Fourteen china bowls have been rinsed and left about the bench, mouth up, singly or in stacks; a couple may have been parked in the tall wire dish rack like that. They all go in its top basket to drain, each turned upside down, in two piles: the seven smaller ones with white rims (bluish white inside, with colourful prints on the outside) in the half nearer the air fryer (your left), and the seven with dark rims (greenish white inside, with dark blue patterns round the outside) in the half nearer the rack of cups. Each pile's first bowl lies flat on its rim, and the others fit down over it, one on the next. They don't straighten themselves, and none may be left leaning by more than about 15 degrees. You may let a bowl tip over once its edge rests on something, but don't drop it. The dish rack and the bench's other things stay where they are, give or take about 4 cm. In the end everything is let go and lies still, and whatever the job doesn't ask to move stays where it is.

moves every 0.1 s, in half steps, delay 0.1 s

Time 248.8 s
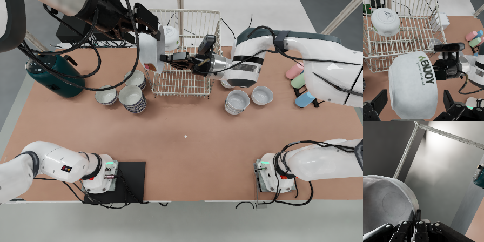C569 R479600352403477504481589541006e622565274 L476575341543583536590466472089e371568237

L498506500
L498506500
L498506500
L498506498
L498502498
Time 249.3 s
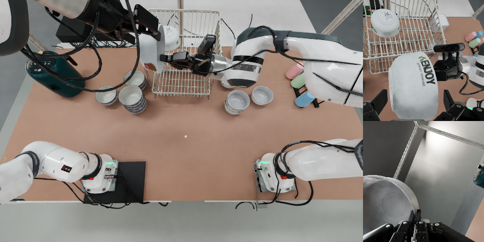C569 R479600352403477504481589541006e622565274 L476575342544582537589466471089e370568236

hold
hold
L504498498
L504500498
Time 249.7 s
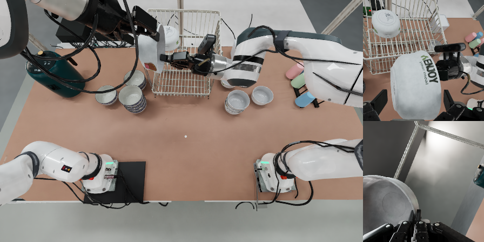C569 R479599352403477504480589541006e622565274 L475575342544582538589466471089e370568235

L504500498
L504500500
hold
hold
